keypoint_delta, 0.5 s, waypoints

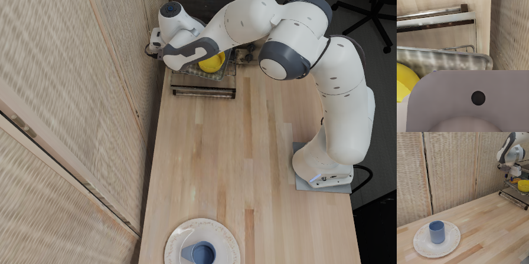R -85 970 826, 0 99 16, -98 -2 17, 55. Camera 1127, 0 89 45, 100 0 0

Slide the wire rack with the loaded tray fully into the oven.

R561560393499493533506496511
